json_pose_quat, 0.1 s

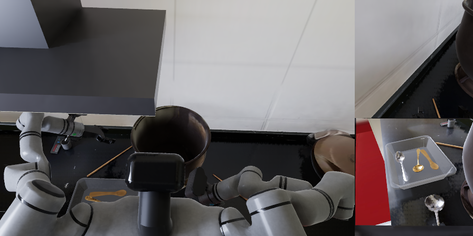R 194 -52 77, 10 61 -79, 96 -26 -8, 6. L 489 256 128, 43 -58 -70, -80 -59 0, 66. Camera -202 -34 930, 71 -1 -70, 2 -100 3
{"right": {"position": [0.194, -0.052, 0.077], "rotation": [0.227, -0.757, -0.566, -0.235], "gripper": 0.006}, "left": {"position": [0.489, 0.256, 0.128], "rotation": [0.177, 0.822, -0.415, 0.348], "gripper": 0.066}}

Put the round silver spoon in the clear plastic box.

{"right": {"position": [0.185, -0.024, 0.083], "rotation": [0.236, -0.742, -0.580, -0.240], "gripper": 0.000}}
